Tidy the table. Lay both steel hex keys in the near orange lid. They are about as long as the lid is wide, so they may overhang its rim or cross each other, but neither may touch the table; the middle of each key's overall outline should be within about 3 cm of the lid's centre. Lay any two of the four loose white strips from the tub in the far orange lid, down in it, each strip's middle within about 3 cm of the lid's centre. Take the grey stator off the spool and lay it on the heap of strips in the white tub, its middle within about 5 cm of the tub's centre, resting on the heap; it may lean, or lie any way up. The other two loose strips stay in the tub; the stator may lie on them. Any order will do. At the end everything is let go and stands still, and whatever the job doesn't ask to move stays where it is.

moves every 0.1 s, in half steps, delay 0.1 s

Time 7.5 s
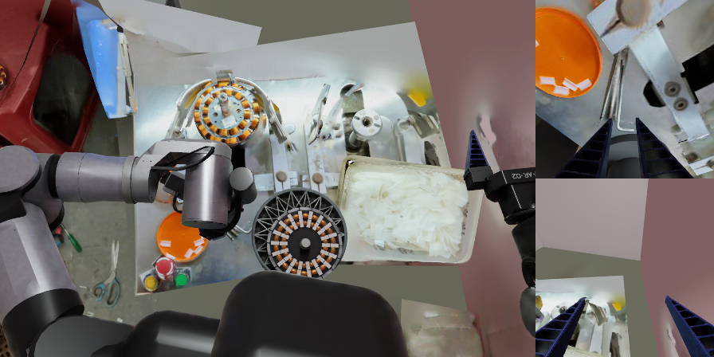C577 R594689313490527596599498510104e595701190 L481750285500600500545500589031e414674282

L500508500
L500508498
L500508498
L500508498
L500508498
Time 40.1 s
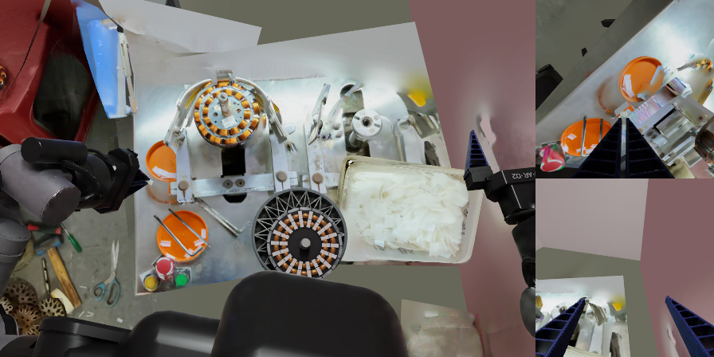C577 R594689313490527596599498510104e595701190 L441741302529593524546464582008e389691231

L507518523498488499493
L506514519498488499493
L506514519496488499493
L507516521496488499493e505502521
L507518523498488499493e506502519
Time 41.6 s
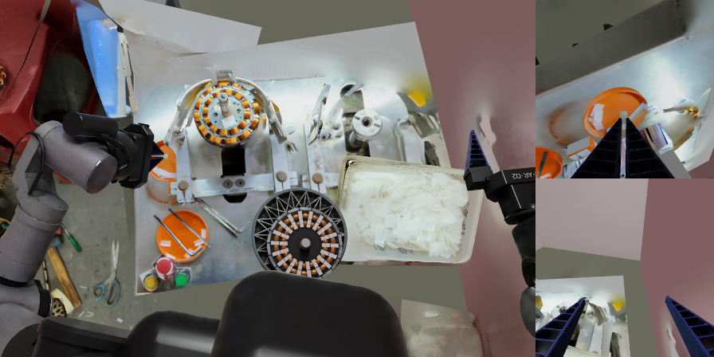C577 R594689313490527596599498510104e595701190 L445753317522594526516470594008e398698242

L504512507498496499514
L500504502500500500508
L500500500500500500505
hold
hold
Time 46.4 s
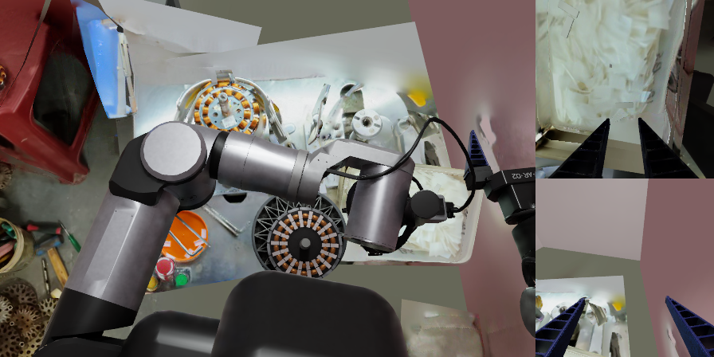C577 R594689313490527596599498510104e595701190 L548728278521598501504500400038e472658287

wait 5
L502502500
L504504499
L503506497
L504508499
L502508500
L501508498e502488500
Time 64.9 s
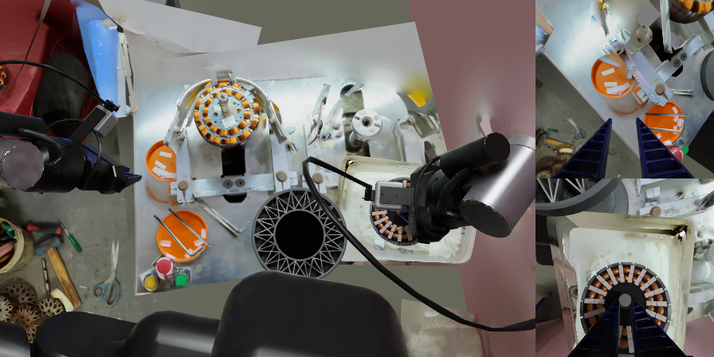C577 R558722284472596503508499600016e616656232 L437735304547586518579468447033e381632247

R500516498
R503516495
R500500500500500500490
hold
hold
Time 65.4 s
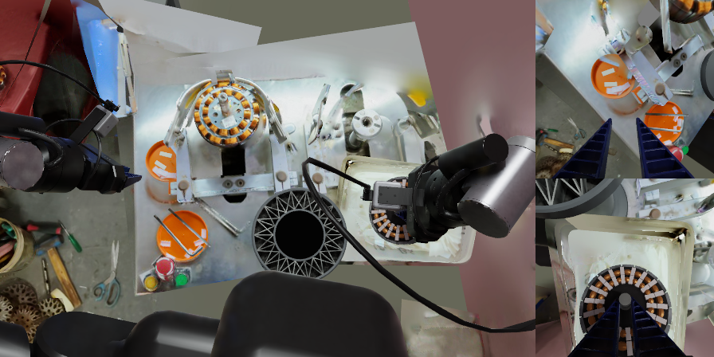C577 R558722284471596504508498600016e616657233 L437735304547586518579468447033e381632247

hold
R500504500500500500524
R500504500500500500523
R501504498498500500518
R501504496
R501502496
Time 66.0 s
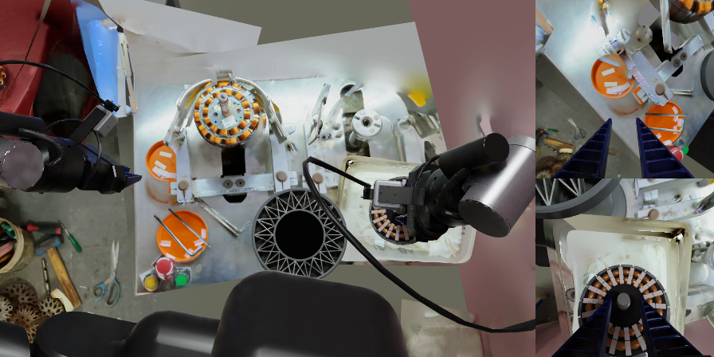C577 R558722285471596504508498600037e616657233 L437735304547586518579468447033e381632247

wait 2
R510468498500500500508
R520434497500500500508
R528410506504500499505
R530406503
R518442506
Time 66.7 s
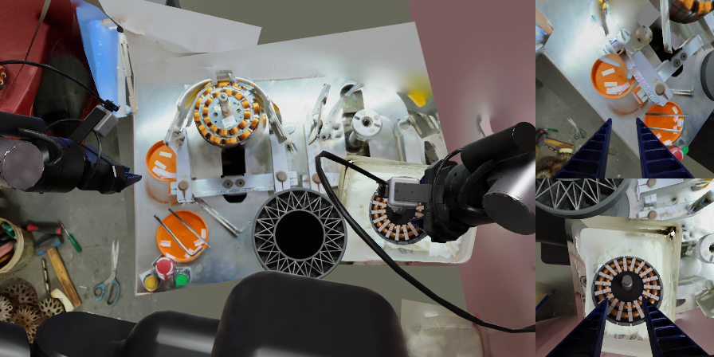C577 R562709283471596503508499600045e617651231 L437735304547586518579468447033e381632247

R506480507
hold
hold
hold
hold
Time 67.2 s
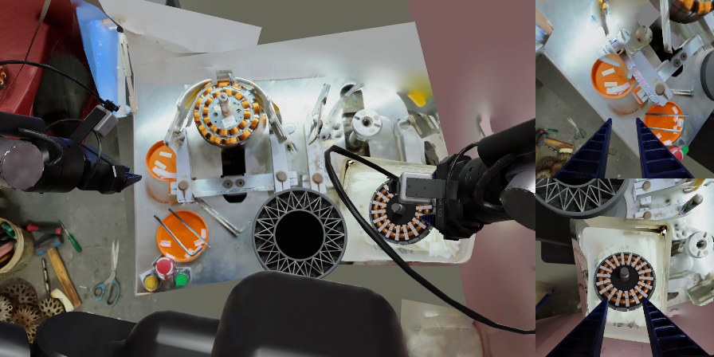C577 R563705284471596504508498600045e618647230 L437735304547586518579468447033e381632247

hold
hold
hold
hold
hold
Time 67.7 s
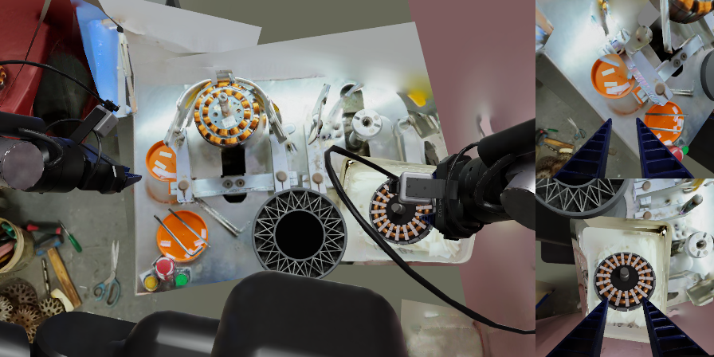C577 R563705284471596504508498600045e618647230 L437735304547586518579468447033e381632247

hold
hold
hold
hold
hold
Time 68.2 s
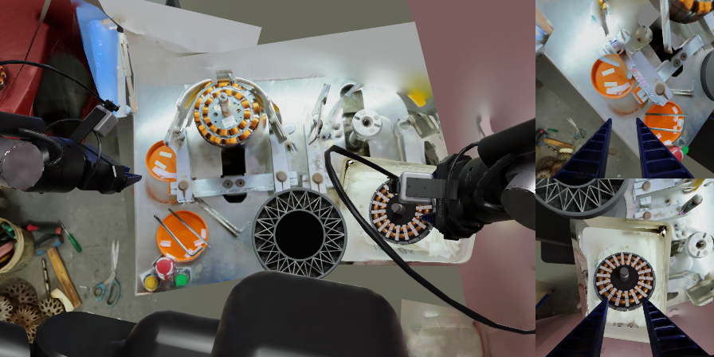C577 R563705284471596504508498600045e618647230 L437735304547586518579468447033e381632247

done
